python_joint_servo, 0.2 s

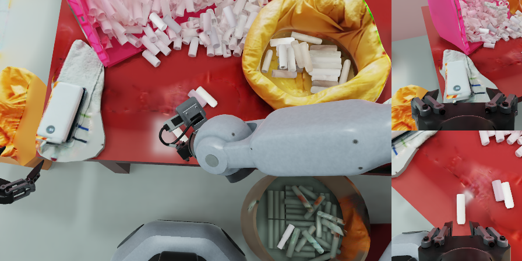R joints 42 60 -100 120 129 -20 36, 376 -21 70, 25 23 -94, 67 -74 0, 33. L joints 120 -70 -70 -137 -26 29 27, 306 329 146, 79 -21 -57, -27 -96 -3, 90. Camera 176 -51 907, 26 1 -97, 5 -100 0
right.servo_j([0.726, 1.053, -1.750, 2.088, 2.248, -0.346, 0.624])
right.gripper.move(0.033)
left.servo_j([2.100, -1.223, -1.228, -2.390, -0.447, 0.510, 0.476])
left.gripper.move(0.090)

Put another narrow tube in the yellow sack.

right.servo_j([0.724, 1.054, -1.750, 2.085, 2.247, -0.343, 0.627])
